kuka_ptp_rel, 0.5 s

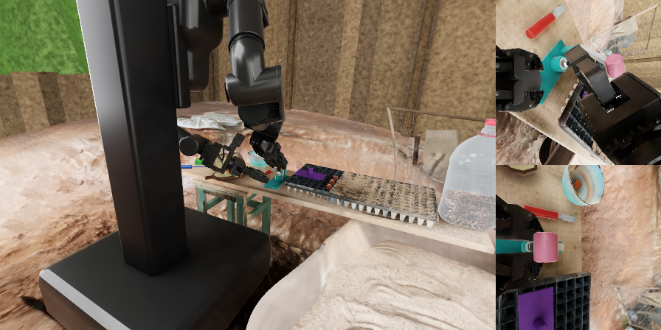R joints 37 -22 13 -119 -26 23 -24, 290 -220 77, 72 -1 -69, -2 -100 0, 16. L joints 3 8 -64 -70 3 -4 14, 223 -191 35, 58 -67 -46, -76 -65 0, 0. Camera -701 -649 447, 82 48 -32, 51 -86 0

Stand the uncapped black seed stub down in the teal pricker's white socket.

R: PTP_REL {A1 -2.31, A2 1.08, A3 1.07, A4 5.78, A5 1.24, A6 -2.98, A7 1.66}
R: GRIP(0.0)
L: PTP_REL {A1 -1.87, A2 1.09, A3 -3.08, A4 -0.41, A5 2.85, A6 0.16, A7 1.88}
